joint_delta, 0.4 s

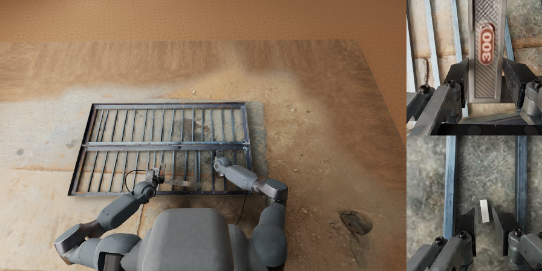R joints -21 67 -55 58 95 -23 34, 531 -127 19, 36 3 -93, 9 -100 0, 20. L joints 57 -38 18 -98 -71 26 -30, 414 247 113, 50 -10 -86, -15 -99 3, 34. Camera 57 -26 1459, 43 0 -90, -1 -100 0

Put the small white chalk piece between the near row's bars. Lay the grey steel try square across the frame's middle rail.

R522440491619548496568501 L450428501567526482498466
